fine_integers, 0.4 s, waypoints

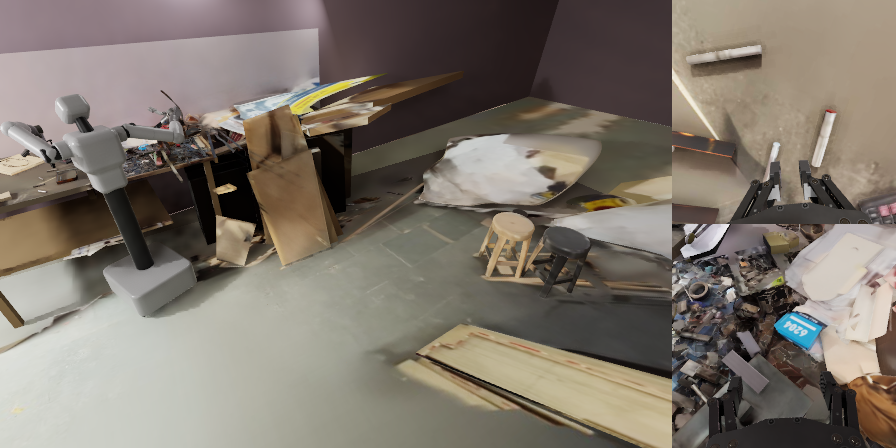R 359 -543 144, 72 40 -57, 48 -88 -1, 72. L 533 134 46, 0 1 -100, 100 -2 0, 18. Camera -2399 723 1097, 49 -66 -57, -80 -60 0
35898,-54276,14413,-25039,-6336,-13140,7237,53344,13365,4612,-22423,-21870,-117,1822

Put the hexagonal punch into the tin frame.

35898,-54276,14413,-25039,-6336,-13141,7240,55368,13204,4364,-23666,-20523,-84,1905
